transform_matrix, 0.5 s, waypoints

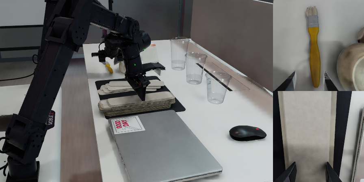R 352 4 52, 23 1 -97, 9 -100 1, 40. L 294 391 49, -2 64 -76, 100 1 -2, 39. Camera 143 -899 475, 19 90 -40, 98 -21 0
right matrix: 0.969 0.091 0.231 0.352 0.092 -0.996 0.007 0.004 0.231 0.015 -0.973 0.052; gripper: 0.040
left matrix: 0.010 1.000 -0.024 0.294 0.765 0.008 0.644 0.391 0.644 -0.024 -0.765 0.049; gripper: 0.039

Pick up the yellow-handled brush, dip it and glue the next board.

right matrix: 0.966 0.091 0.240 0.354 0.089 -0.996 0.022 0.007 0.241 0.000 -0.970 0.051
left matrix: 0.027 1.000 0.011 0.295 0.578 -0.024 0.816 0.404 0.816 -0.016 -0.578 0.014; gripper: 0.038
